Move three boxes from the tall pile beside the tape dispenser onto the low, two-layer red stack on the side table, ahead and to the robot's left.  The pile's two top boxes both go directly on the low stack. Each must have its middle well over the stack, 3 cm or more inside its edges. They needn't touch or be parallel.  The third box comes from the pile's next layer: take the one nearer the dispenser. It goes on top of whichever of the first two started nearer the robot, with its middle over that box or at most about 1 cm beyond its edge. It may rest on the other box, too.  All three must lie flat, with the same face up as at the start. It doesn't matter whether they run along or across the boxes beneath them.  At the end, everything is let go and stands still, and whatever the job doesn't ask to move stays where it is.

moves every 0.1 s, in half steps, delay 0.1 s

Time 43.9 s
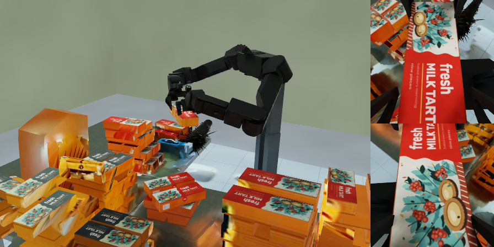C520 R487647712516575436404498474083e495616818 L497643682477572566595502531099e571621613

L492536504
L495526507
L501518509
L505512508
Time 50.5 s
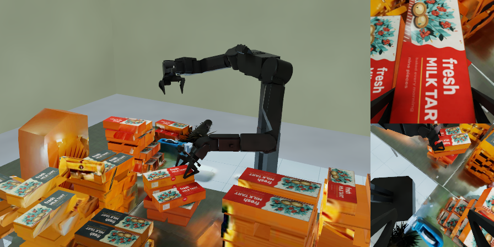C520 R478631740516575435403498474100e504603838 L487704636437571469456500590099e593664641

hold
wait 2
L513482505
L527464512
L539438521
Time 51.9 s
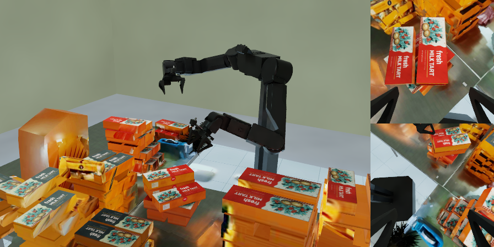C520 R478631740516575435403498474100e504603838 L503672644439573471456499590099e600660633

L496472494495502507500
L500490494
L501492492
L501492492
L501492492
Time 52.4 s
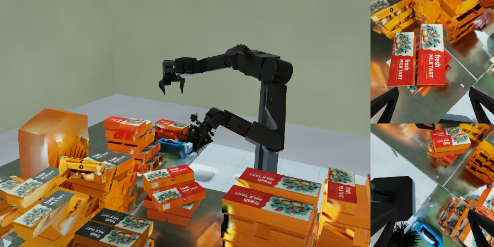C520 R478631740516575435403498474100e504603838 L503668644437572470456499590099e598659632

L500494496
L498494499
L498496499
L496496499
L498496499
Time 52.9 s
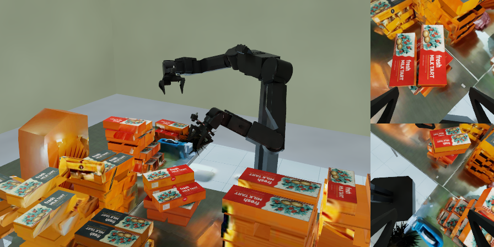C520 R478631740516575435403498474100e504603838 L503667644437571470456499590099e599658631

hold
hold
hold
hold
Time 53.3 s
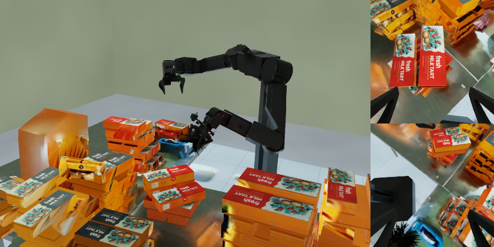C520 R478631740516575435403498474100e504603838 L503667644436571470457499590099e598658631

hold
hold
hold
hold
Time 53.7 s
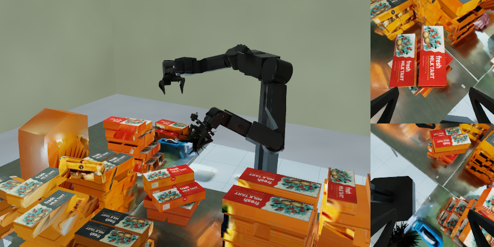C520 R478631740516575435403498474100e504603838 L503667644436571470456500590099e598658631

hold
hold
hold
hold
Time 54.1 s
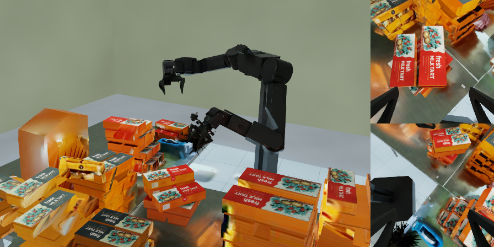C520 R478631740516575435403498474100e504603838 L503667644436571470456500590099e598658631

hold
hold
hold
hold
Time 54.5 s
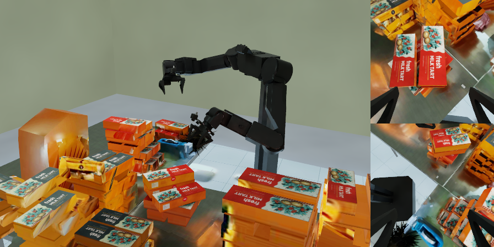C520 R478631740516575435403498474100e504603838 L503667644436571470456500590099e598658631

done
